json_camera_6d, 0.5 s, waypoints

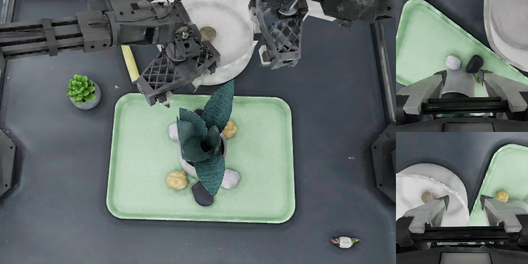R 124 -160 745, -13 31 94, 20 94 -28, 54. L -32 -68 741, -2 44 90, 82 -51 27, 54. Camera 791, 1 -28 -96
{"right": {"position": [0.124, -0.160, 0.745], "rotation": [0.972, -0.148, 0.181, 0.195, 0.941, -0.278], "gripper": 0.054}, "left": {"position": [-0.032, -0.068, 0.741], "rotation": [-0.576, -0.740, 0.348, 0.817, -0.510, 0.268], "gripper": 0.054}}

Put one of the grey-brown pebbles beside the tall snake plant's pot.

{"right": {"position": [0.045, -0.232, 0.774], "rotation": [0.972, -0.151, 0.181, 0.198, 0.940, -0.279], "gripper": 0.055}, "left": {"position": [-0.065, -0.119, 0.721], "rotation": [-0.947, -0.309, 0.092, 0.322, -0.902, 0.287], "gripper": 0.054}}
